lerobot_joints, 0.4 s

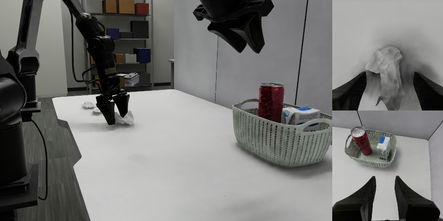R joints -20 84 -65 32 41 -51, 391 -373 248, 67 15 -72, 21 -98 -1, 29. L joints -41 108 -51 5 24 -2, 265 88 19, 15 -14 -98, -66 -75 0, 75. Camera 81 -800 255, 35 91 -23, 93 -36 0
{"right_j1.pos": -20.4, "right_j2.pos": 84.3, "right_j3.pos": -64.9, "right_j4.pos": 31.7, "right_j5.pos": 41.3, "right_j6.pos": -50.7, "right_grip.pos": 30, "left_j1.pos": -41.3, "left_j2.pos": 108.1, "left_j3.pos": -51.2, "left_j4.pos": 5.2, "left_j5.pos": 24.3, "left_j6.pos": -2.3, "left_grip.pos": 75}

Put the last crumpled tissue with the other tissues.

{"right_j1.pos": -20.4, "right_j2.pos": 84.3, "right_j3.pos": -64.9, "right_j4.pos": 31.7, "right_j5.pos": 41.3, "right_j6.pos": -50.7, "right_grip.pos": 30, "left_j1.pos": -41.3, "left_j2.pos": 109.2, "left_j3.pos": -50.8, "left_j4.pos": 6.4, "left_j5.pos": 23.4, "left_j6.pos": -3.8, "left_grip.pos": 33}
